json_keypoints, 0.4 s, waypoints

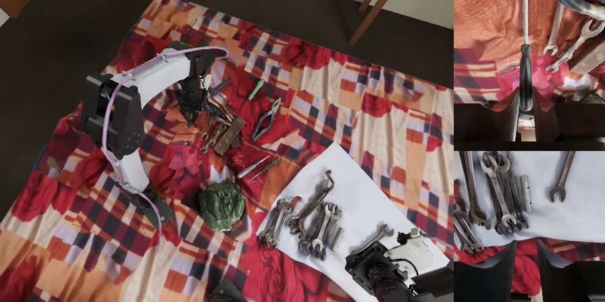R 323 -305 157, 46 4 -89, 8 -100 -1, 28. L 290 322 89, -8 -3 -100, 51 -86 -1, 17. Camera 155 4 756, 21 22 -95, 73 -68 0
{"right": {"points": [268.2, -310.2, 263.9, 320.9, -280.9, 157.4, 324.9, -328.9, 157.0]}, "left": {"points": [299.2, 325.8, 209.0, 299.3, 306.1, 89.2, 280.5, 338.0, 89.7]}}

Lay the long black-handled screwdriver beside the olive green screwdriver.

{"right": {"points": [268.1, -310.2, 263.8, 320.8, -280.5, 157.3, 324.8, -328.8, 156.8]}, "left": {"points": [280.6, 308.6, 238.3, 270.8, 290.5, 119.7, 260.7, 307.7, 119.5]}}
